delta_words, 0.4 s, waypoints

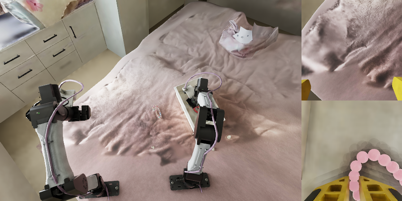R 242 928 588, -9 90 42, 82 -17 54, 10. L -351 673 369, -5 88 48, 100 1 9, 94. Camera 979, -2 84 54, 100 2 0

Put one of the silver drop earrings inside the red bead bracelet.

R right 1 up 17 near 8 tipaway 1 open 12 L right 0 open 1
